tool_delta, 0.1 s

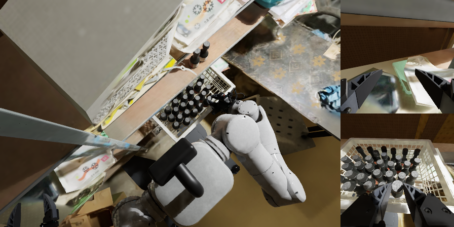R 222 1008 274, -52 72 47, 68 1 73, 26. L -439 657 -158, -34 26 90, 94 1 35, 90. Camera 858, 0 98 19, 100 0 0

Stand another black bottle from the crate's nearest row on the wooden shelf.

R539507456510502488486
